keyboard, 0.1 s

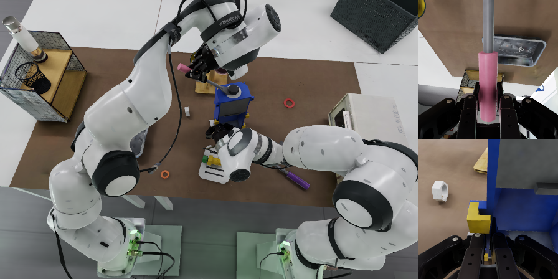R 43 963 516, -21 50 84, 97 0 25, 7. L -57 662 551, -61 77 19, -12 15 -98, 23. Camera 1045, 1 91 41, 100 -1 0

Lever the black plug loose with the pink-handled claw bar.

R> x6 L> a4 f4 l1 x23
